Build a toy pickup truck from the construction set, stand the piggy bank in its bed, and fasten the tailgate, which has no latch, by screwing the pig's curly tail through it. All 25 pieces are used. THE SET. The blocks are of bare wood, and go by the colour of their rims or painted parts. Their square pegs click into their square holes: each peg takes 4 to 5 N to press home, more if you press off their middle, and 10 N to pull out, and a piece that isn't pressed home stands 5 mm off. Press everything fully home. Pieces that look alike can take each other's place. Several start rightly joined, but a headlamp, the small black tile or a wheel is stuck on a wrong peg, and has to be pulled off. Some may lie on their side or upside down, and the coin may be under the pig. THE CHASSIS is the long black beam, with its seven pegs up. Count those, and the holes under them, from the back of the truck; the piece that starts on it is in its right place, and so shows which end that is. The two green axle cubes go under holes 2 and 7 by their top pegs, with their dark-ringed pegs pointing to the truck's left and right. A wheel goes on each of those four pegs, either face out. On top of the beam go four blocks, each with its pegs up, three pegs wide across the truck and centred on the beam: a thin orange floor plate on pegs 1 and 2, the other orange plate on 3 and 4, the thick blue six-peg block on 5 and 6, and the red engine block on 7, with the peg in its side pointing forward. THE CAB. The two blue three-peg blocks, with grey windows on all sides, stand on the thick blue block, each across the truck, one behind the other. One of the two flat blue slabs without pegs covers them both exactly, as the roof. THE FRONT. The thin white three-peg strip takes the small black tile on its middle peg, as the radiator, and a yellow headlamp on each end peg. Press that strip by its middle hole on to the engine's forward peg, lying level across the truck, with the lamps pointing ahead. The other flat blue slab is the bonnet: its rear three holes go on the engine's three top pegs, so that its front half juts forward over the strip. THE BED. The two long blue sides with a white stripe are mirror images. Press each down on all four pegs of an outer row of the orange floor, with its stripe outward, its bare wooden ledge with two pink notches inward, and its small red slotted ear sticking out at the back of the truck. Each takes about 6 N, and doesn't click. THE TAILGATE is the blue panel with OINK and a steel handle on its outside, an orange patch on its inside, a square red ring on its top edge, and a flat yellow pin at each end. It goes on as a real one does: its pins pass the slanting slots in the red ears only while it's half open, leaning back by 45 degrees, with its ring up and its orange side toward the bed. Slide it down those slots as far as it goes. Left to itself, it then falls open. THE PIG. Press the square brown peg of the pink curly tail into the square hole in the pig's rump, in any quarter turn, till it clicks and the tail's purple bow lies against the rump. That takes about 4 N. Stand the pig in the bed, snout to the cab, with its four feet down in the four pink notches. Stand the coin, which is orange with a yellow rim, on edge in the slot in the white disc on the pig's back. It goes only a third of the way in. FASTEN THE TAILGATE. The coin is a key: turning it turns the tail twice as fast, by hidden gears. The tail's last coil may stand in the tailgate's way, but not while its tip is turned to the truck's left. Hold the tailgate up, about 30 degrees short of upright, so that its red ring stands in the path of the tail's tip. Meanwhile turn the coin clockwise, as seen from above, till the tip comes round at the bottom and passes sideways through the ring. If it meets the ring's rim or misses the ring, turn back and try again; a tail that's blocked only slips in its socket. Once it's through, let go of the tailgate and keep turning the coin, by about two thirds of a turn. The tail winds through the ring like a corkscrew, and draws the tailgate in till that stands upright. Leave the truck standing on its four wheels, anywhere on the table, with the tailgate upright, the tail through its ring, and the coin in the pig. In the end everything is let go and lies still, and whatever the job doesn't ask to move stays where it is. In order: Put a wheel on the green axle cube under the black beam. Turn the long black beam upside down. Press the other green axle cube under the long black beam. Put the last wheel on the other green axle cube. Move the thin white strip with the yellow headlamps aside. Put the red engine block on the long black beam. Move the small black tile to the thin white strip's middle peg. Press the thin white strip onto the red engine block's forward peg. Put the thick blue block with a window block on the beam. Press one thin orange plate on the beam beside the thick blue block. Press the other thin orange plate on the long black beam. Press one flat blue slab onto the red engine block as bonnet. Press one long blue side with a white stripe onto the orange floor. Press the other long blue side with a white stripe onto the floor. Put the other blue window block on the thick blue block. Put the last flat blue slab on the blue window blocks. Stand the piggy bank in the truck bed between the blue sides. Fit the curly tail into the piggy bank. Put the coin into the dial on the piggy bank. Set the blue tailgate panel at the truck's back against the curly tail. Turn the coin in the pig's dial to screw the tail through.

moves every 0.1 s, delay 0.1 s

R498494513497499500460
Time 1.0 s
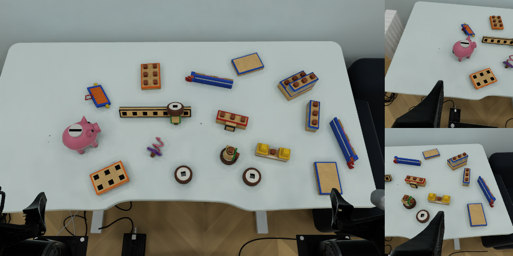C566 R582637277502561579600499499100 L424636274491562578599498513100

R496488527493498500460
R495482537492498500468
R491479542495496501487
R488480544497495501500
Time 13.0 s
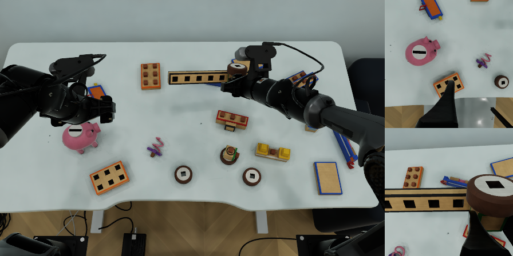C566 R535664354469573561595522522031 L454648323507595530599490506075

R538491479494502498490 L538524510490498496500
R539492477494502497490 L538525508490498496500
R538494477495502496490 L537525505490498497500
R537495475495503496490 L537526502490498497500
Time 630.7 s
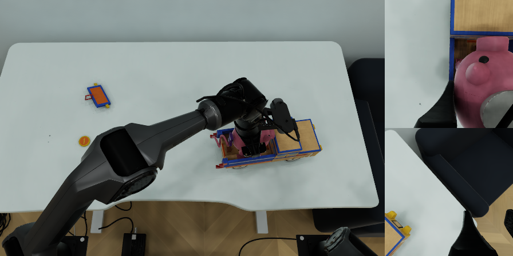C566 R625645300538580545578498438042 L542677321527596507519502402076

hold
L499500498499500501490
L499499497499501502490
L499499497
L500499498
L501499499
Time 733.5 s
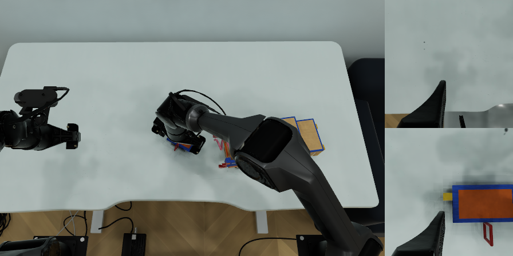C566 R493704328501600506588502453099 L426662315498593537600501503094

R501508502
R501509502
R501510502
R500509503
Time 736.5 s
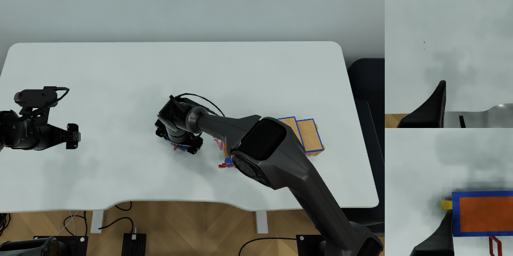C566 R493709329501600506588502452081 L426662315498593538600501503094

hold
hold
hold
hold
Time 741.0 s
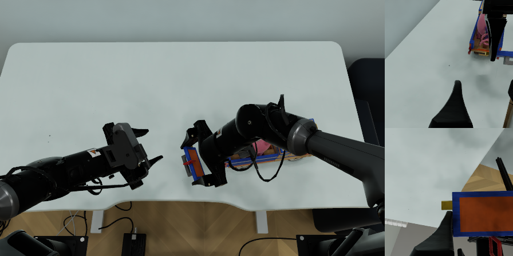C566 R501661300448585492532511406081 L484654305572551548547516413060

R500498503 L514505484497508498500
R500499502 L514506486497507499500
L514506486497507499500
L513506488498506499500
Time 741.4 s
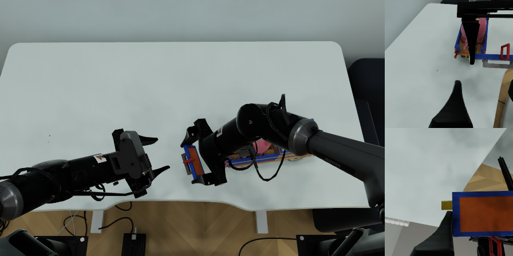C566 R501661301447585494531512406081 L488655301576551541540514409060

L511505490498505498500
L510505491498504498500
L509504492498503498500
L509503492497503499500
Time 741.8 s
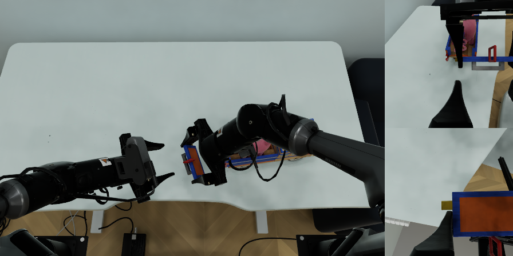C566 R501661301448585494531512406081 L491656298578550537535513407060

L508503493497503499500
L506503495498502499500
L505502497
L504501498
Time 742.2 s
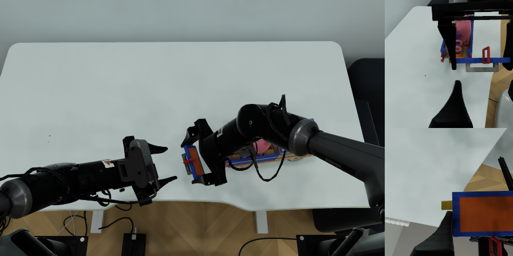C566 R501661301448585494531512406081 L492657297579550534533513406060

L503501498
L503501499
L503501499
L503501499
L503501499
L503501499
L503501499
L502501499
L502501499
L502501499
L502501499
L502501499
L502501499
L502501500
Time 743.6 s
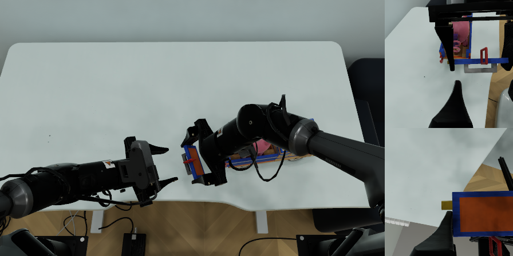C566 R501661301448585494531512406081 L492657296580550534532513406060

hold
hold
hold
hold
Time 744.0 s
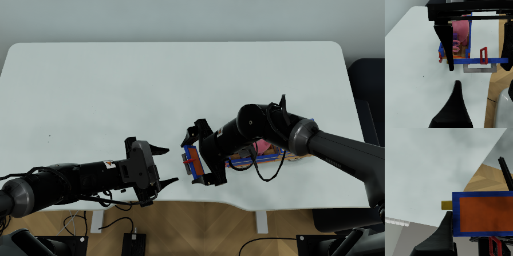C566 R501661301448585494531512406081 L493657296580550533532512406060

L506503502
L512506503
L515507505
L515505507
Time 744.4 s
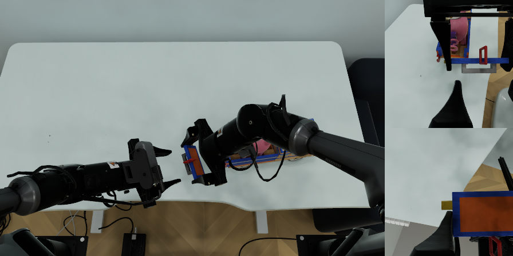C566 R501661301448585494531512406081 L495660296579551533532510406060

L513504507502499499500
L509501505
L507500505
L508500505
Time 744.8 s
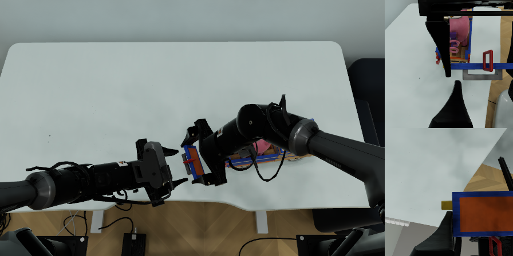C566 R501661301447585494531512406081 L498662297579551534533510406060

L509501505
L509501505
L509501504501500499500
L506499503
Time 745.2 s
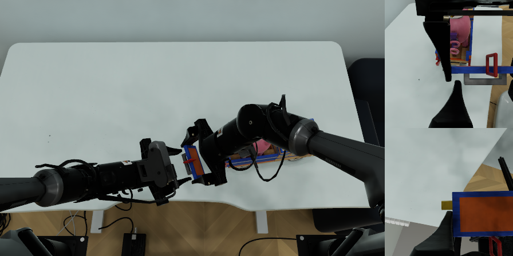C566 R501661301447585494531512406081 L500663298579551534533510406060

L504498503
L503497503
L503497502
L502497502
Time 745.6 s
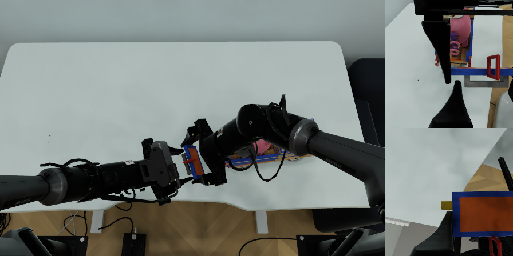C566 R501661301447585494531512406081 L501664298579551534534510406060

L502497502
L502497502
L502497502
L502497502
L502497502
L502497502
L502497502
L501498502
L501498501
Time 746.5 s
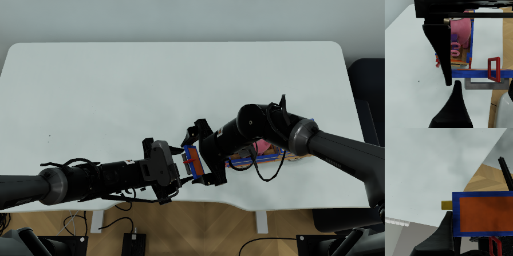C566 R501661301447585494531512406081 L501663298579550534534510406060

hold
hold
L500499500501500499460
L500500500501500500460
L500500500500500500460
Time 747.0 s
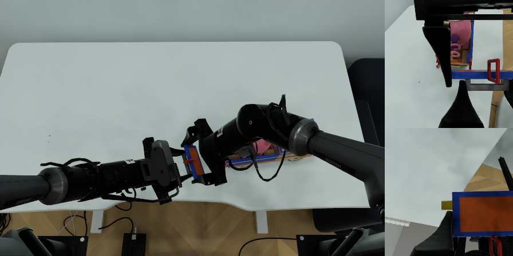C566 R501661301447585494531513406081 L501663299580550534533511406050

L500500500500500499460
L500500500500500499460
hold
hold
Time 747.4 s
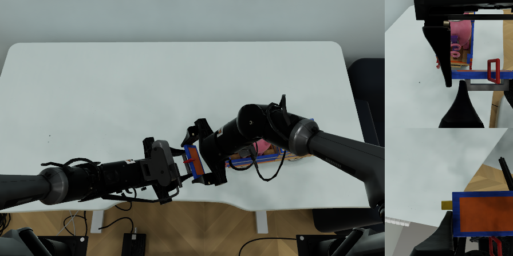C566 R501661301447585494531513406081 L501663299580550534533511406049

hold
hold
R500500500500500500514
R500500500500500500512
R500499500500500500510
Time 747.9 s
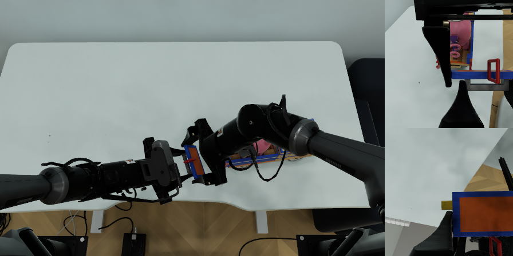C566 R501661301447585494531513406091 L502663299580549534533511406049

L498501499
L498502499
L498502499
L498502500
L498502500
L498502500
L499502500
L499501500
L499501500
L498502500
L498502500
L498502500
L499502500
L499502499
L499502499
L498502500
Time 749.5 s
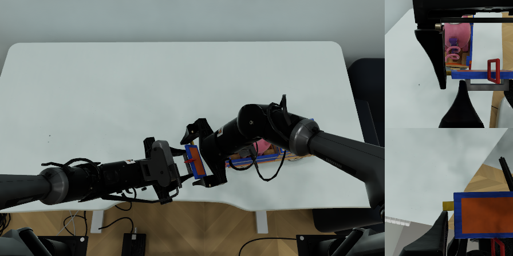C566 R501661301447585495530513406091 L502662299581548534533511406049

L498502500
L498502500
L499502499
L499502499
L499502499
L498502500
L498502500
L498502500
L498502499
L498502499
L499502499
hold
R508488500
R517476500 L498501500
R516479500 L498501500
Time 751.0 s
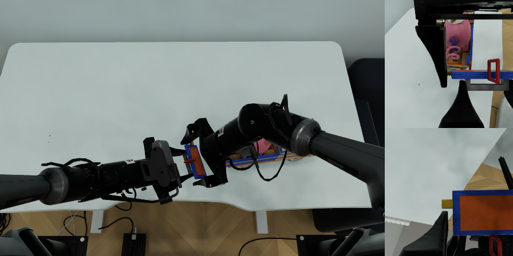C566 R503658301447585494531513406091 L502663299581548534533511406049

R518477503501498499500 L499501500
R520474504501497499500
R518478505504493499500 L489490501501499499490
R515486505506490498500 L478479502503498497490
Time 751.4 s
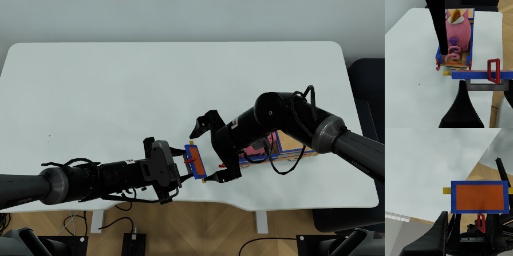C566 R508649302448585494534514407091 L501662299581548535534511407049

R511494504508488498500 L472472501504498495490
R510497504509486498500 L472474509507500495490
R509498505509485498500 L475477519509500494490
R509498505508486498500 L479479523510501494490
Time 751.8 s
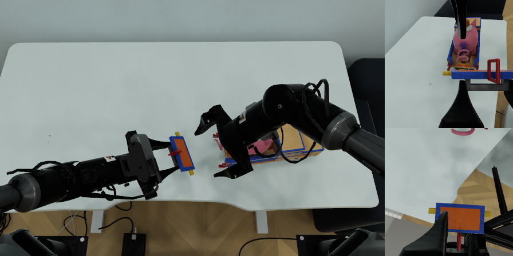C566 R511648302450587494546520414091 L492654303582540540538515409049

R508499506508486498460 L493494525506505494490
R508500506509486498460 L506508527502509495490
R508501505508486498460 L514517528499511495490
R508502505508486497464 L519524521497511496490
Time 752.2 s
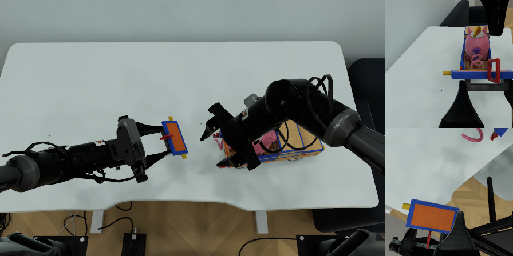C566 R513647303453588494559527424045 L491655312587534536534514407049

R508501505508486497477 L522529514496510497490
R508502506508486497492 L524532510495510498490
R508502506508485498500 L526533505495509498490
R508503506508485498500 L528533502495509498490
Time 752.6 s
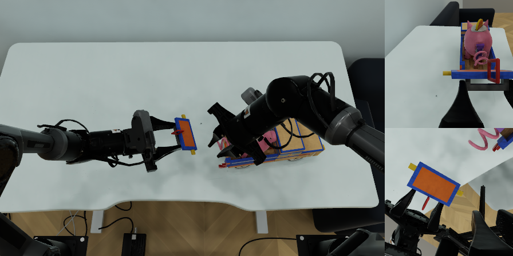C566 R515647304455589495569530434023 L497665316590533528527507404049

R508503506507485497500 L527533500496508498490
R508503506507486497500 L528532500497506499490
R508503506507486497500 L529532500498504499490
R508504505507486497500 L530531500499503499490
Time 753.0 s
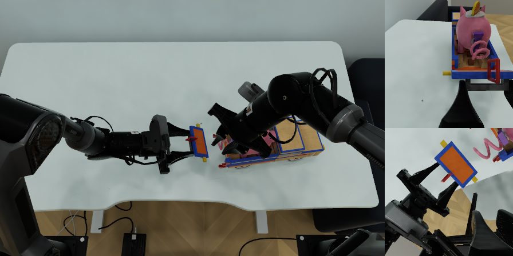C566 R517647305458591495579534448023 L505677316593533518519500402049

R508504506508483496500 L521519500
R509504507508481496500 L511508501
R510504508509479495500 L505500502
R511505508509478495500 L503498502
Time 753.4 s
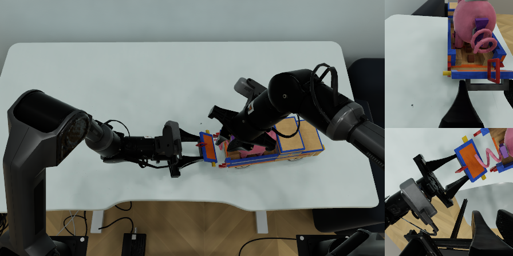C566 R520648306462593496589535469023 L510684315593533516518499402049

R511505508509478495500 L503497501
R512505508509478495500 L503498501
R511505508508478495500 L503498501
R511505508508477495500 L503498501
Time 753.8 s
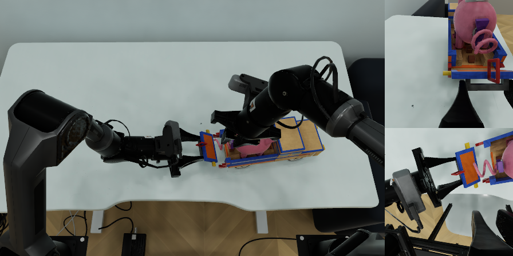C566 R524649308468595497595532494023 L510684316593533516518499402049

R511504508508477495500 L503498501
R512504508508477495500 L503498501
R512504508507478495500 L503498500
R512505508507478494500 L502499500
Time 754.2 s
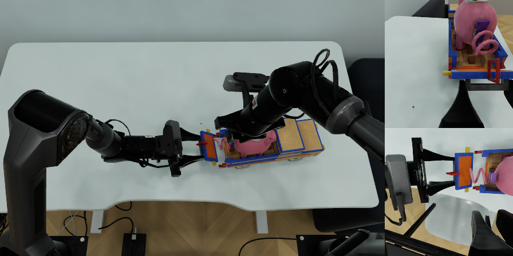C566 R527649310473596498594527520023 L511683316593533516517500402049

R512505509506477494500
R512505509506477494500
R512505509506477494500
R512505509506477495500
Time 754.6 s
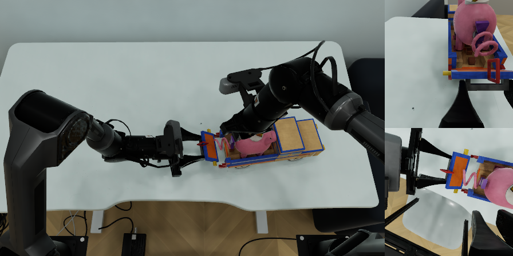C566 R531650312479598499588519544023 L511683316593533516517500401049

R512505509505477494500
R512504509505477494500
R512505508504477494500
R513505508504477494500
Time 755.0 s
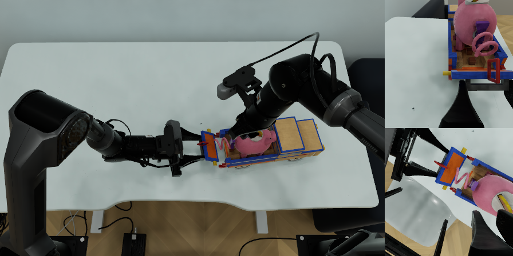C566 R535651314484599500577513563023 L511683316593532516517500401049

R513506508503476494500
R513506509503476494500
R513507509503476494500
R512507508502478494500
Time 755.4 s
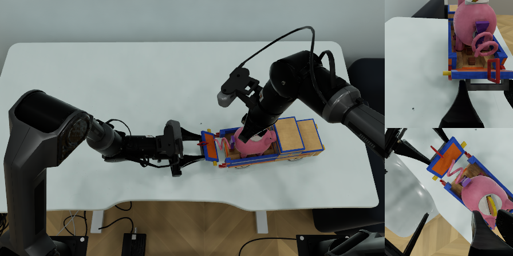C566 R539652317490600501556505582023 L511683316593532516517500401049

R509506506501484495500
R507507505500488496500
R506508504500490497500
R506510504499491497500
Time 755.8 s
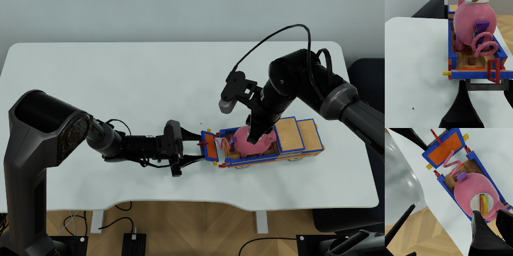C566 R542654318494600501543502590023 L511683316593532516517500401049

R506510504499491497500
R506511504499491497500
R505508503500493498500
R503506502500496499500
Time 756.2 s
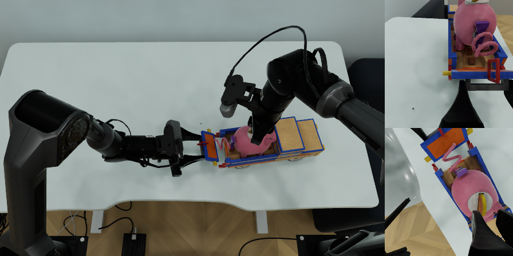C566 R543656319497600499535502594023 L511683316593532516517500401049

R503505501
R502505501
R502505501
R502505501
R502505501
R502505501
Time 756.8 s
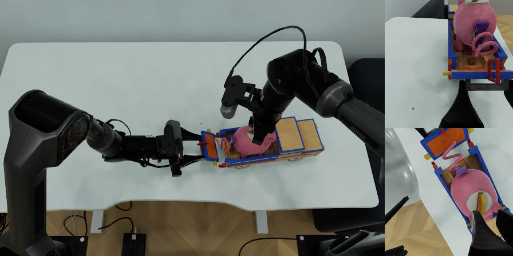C566 R544656319497600499534502594023 L511683316593532516517500401049

R501504500
R501503500
R500501501
hold
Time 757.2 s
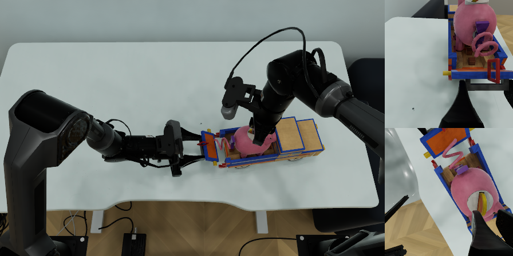C566 R544657319498600499534502594023 L511683316593532516517500401049

hold
L502502500
L505504500
L506505500
L506507500
L505508500
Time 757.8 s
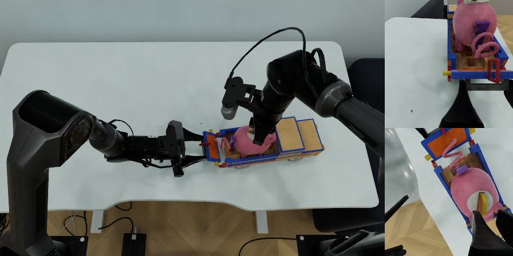C566 R544657319498600499534502594023 L513684316593532516517500401049

L505508499
L503505500
L502502500
hold
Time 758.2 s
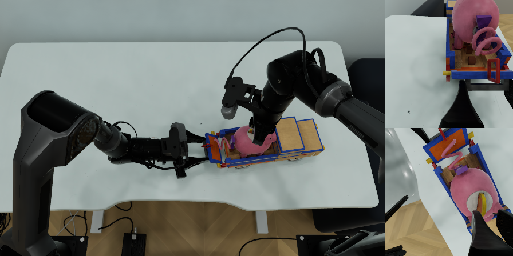C566 R544657319498600499534502594023 L514686316593533516517500401049

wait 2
L502502500
L504504500
L505505501
L506505501
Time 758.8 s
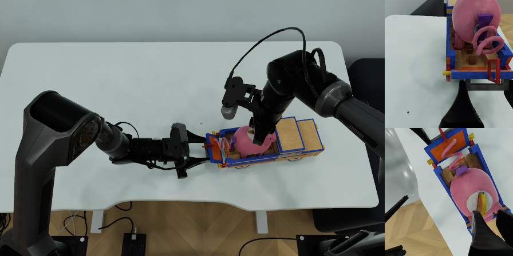C566 R544657319498600499534502594023 L515687316593533516517500401049

L504503501
L502501500
hold
hold
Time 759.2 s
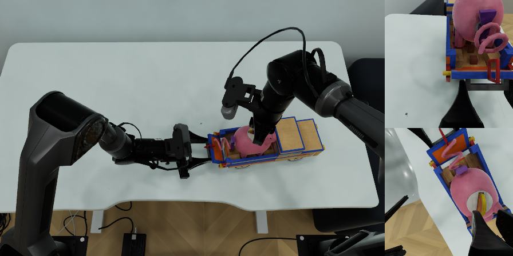C566 R544657319498600499534502594023 L516688316593533516517500401049

hold
L502501500
L504503500
L506505501
L506505501
L504503501
L502503500
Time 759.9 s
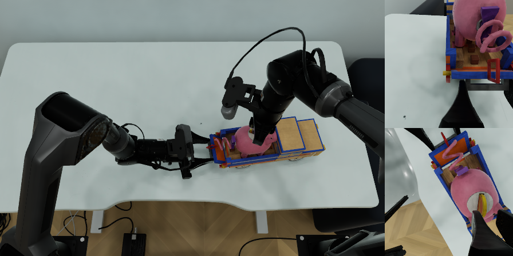C566 R544657319498600499534502594023 L518689316593532516517500402049

L501502499
L500502499
L499502499
L499502500
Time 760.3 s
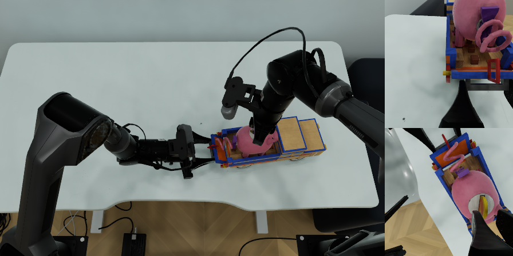C566 R544657319498600499534502594023 L518689316593532516517500402049

L499502500
L499502499
L499502500
L499502500
L499502499
L499502500
L499502500
L499502499
L499502499
L499502499
L499502499
L499502499
L499502499
L499502499
L499502500
L499502500
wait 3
L501502500
L503502500
L503501500
L502501500
hold
hold
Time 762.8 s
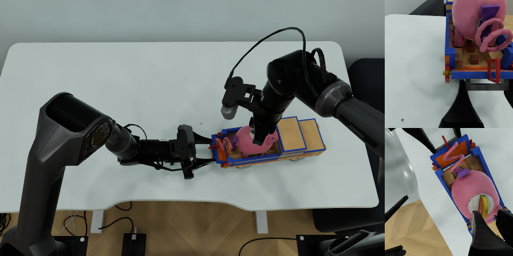C566 R544657319498600499534502594023 L519690316593532516517500401050

L500503500500499502490
L500506499499499503490
L499509498498499503490
L498509498498499504490
L497508498499500504490
L497508498499500503490
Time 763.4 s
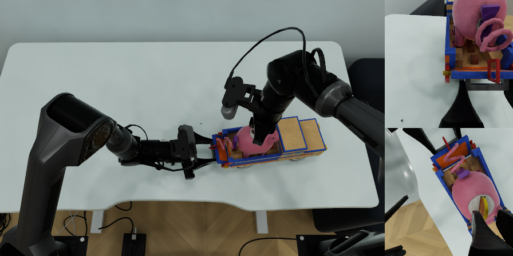C566 R544657319498600499534502594023 L519690316593532517518499402050

L497508498499500503490
L497508498499500503490
L497508498498500503490
L497508498498500503490
L497508498499500503490
L497508498499500504490
L497508498499500504490
L497508498499500503490
L497508498499500503490
L497508498499500503490
L497508498499500503490
L497508498499500504490
L497508498499500503490
L497508498499500503490
L497508498499500503490
L497508498499500503490
L497508498499500503490
L497508498499500503490
L498507498499500503490
L498507498499500503490
R504505501500499500500 L498506498
R507509502500497499500 L498506499
R507509501 L498506498
R505512499 L498506498
R503513498 L498506498
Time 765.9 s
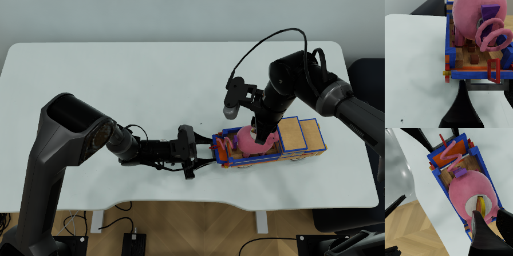C566 R545659320498600500531501595023 L519690316593532517518499402050

R502513498 L498506499
R501510497 L498506498
R501509497 L498505499
R501510497 L498505498
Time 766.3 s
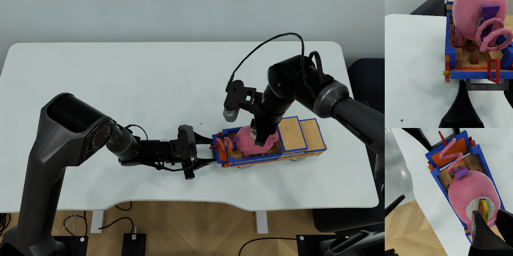C566 R546661320498600500531501595023 L519690316593532517518499402050

R501511497 L498505499
R501511497 L498505498
R501508497 L498505498
R501506497 L498506499
